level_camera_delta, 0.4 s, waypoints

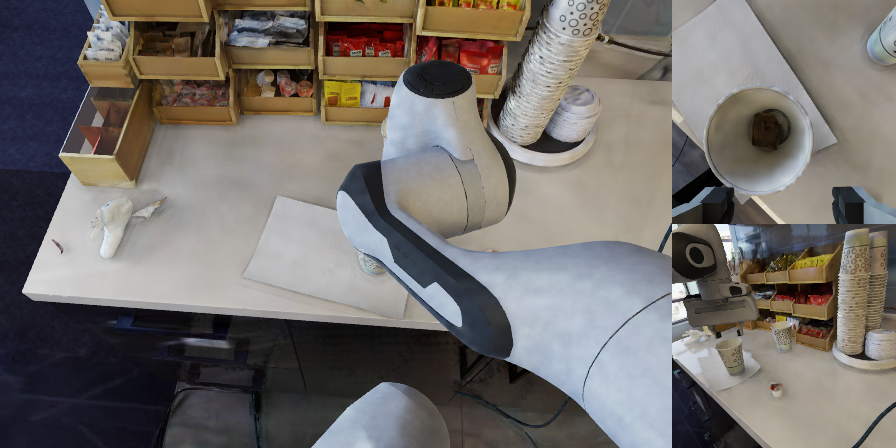R 98 644 372, -1 100 -1, 77 1 64, 55. Camera 804, 0 87 49, 100 0 0

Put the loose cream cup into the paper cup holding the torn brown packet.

R666561498501446499499
